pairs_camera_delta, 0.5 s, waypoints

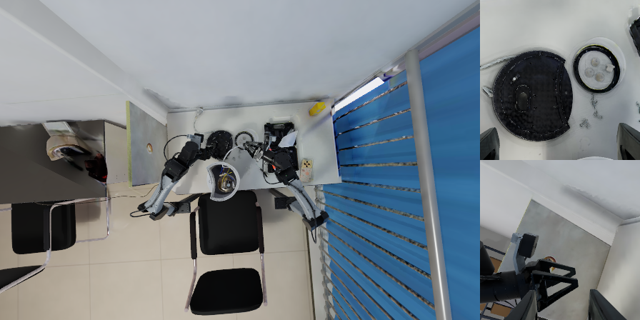R 35 -75 816, -87 -49 11, 31 -36 88, 32. L -188 -74 916, 35 -47 81, 94 20 -29, 73. Camera 1207, -1 -5 -100

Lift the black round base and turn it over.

R: position x=+6 y=-35 z=+19 rotation rx=-5.4 ry=-14.0 rz=+4.8 grip=+1 | L: position x=-6 y=-23 z=+95 rotation rx=-10.0 ry=-7.3 rz=-6.0 grip=+1
